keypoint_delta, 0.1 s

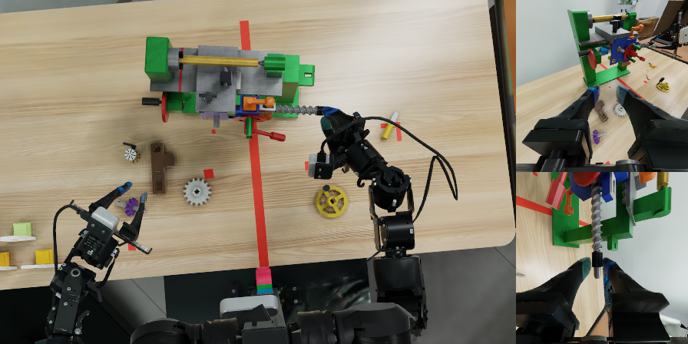R 127 1286 216, -52 43 74, 2 -86 52, 18. L -223 1245 69, 50 26 83, 86 0 -52, 28. Camera 1470, 0 100 8, 100 0 0

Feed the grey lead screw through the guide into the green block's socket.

R492494504497491502497523485 L500500500504500498496500502
